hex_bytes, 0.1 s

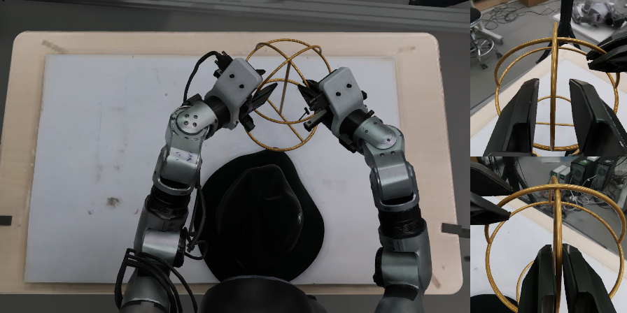R 115 775 320, -57 41 71, 79 2 62, 6. L 50 760 324, 70 37 60, 64 3 -77, 23. Camera 1074, 0 97 25, 100 0 0

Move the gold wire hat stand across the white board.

800800800800800800FFF8068027FB800800800B37
